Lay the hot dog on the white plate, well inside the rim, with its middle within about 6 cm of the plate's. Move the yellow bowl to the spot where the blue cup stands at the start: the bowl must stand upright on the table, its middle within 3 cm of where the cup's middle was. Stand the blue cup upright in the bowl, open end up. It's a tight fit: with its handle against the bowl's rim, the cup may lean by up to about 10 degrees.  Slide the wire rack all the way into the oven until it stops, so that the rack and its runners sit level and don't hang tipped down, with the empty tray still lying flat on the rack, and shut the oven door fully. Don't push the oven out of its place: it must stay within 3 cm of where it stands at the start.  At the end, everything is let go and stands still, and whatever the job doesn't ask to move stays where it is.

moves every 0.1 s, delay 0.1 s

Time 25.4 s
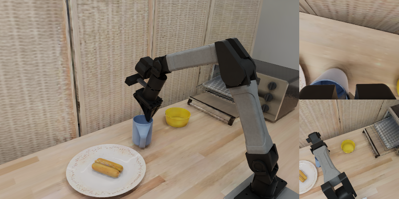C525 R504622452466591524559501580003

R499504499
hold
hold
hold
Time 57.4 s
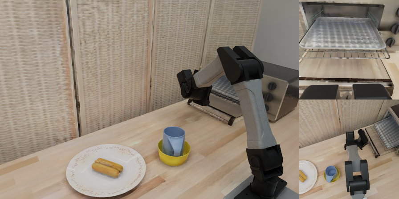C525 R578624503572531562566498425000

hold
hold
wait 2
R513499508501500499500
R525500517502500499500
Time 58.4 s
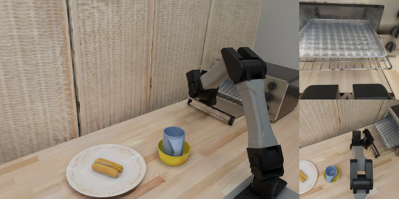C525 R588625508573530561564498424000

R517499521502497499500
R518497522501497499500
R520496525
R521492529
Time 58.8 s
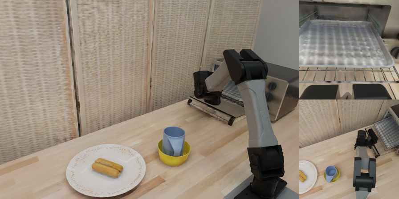C525 R595627512572530562566496425000

R523487532503498500500
R524485534503498500500
R527484536504498501500
R528483536504498501500
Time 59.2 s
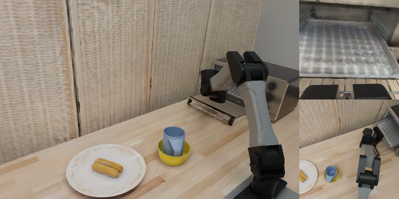C525 R603627520573530562566495425000

R528484536503498501500
R527486535502498501500
R526490533
R523495527
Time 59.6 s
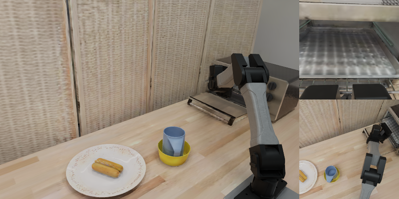C525 R614624531573528563566499425000

R517496522
R513496518
R510496516
R508496514
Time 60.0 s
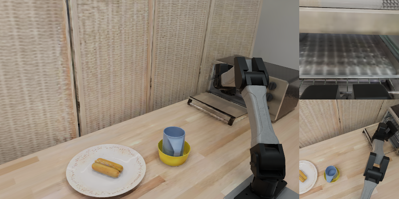C525 R621624537572529563566499425000

R506496511
R505496509
R504496509
R505496509
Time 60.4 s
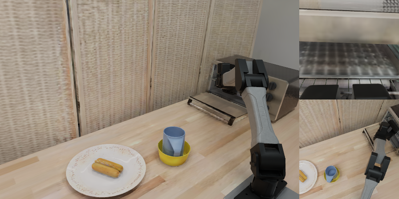C525 R623624540572529563567498425000

R506496509
R506496509
R504496507
R504495506
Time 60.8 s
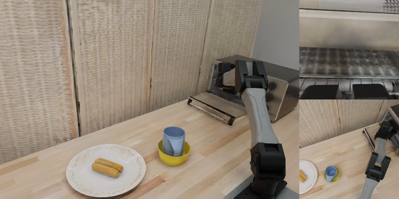C525 R624625542571530563567497426000

R504494505
R505494505
R505494505
R505494505
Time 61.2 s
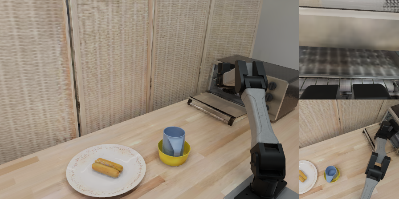C525 R624625542571531563567497426000

R504494505
R505493505504500500500
R505493505504500500500
R505493505504500500500
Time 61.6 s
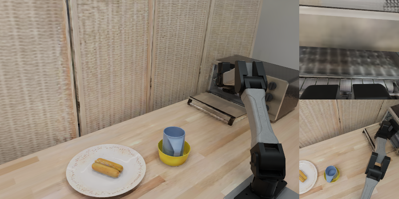C525 R624625542571531563567496426000

R495492494504498500500
R486492484505496499500
R477491472504494499500
R470478469506492499500
R465462474510491499500
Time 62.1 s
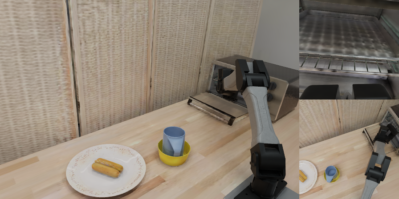C525 R623632534569534564569493428000

R468460486510492499500
R476466484511487499500
R485474476510481500500
R493482465508477500500
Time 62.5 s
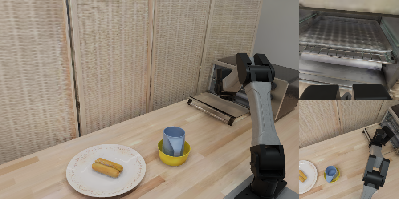C525 R615628526562531572577496436000

R500479469509475500500
R501473475511473499500
R497471477512471499500
R493472477512470499500
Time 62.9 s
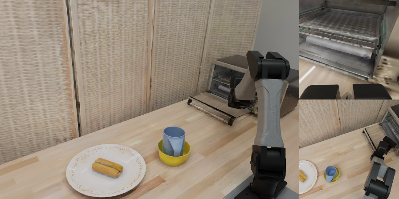C525 R618630512544532584589499454000

R491475476511469499500
R490478474510468499500
R490480471510468498500
R489481470510468498500
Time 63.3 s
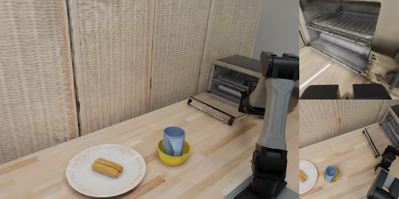C525 R621629502521528594597503477000

R487482469509467498500
R486482469509467498500
R486483467509467498500
R485485466509466498500
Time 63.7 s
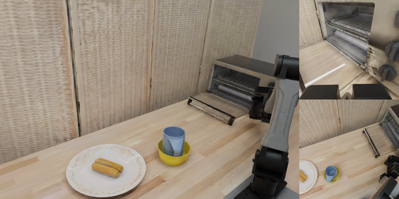C525 R624629491495523597600506504000

R485489465508466498500
R480499475507468498500
R476510485506470499500
R475518494504475500500
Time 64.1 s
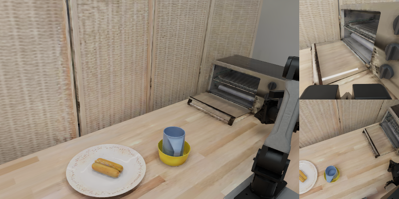C525 R625628482470516594595504530000

R478516500504481500500
R483507504504487499500
R489501507505491498500
R491500508504494498500
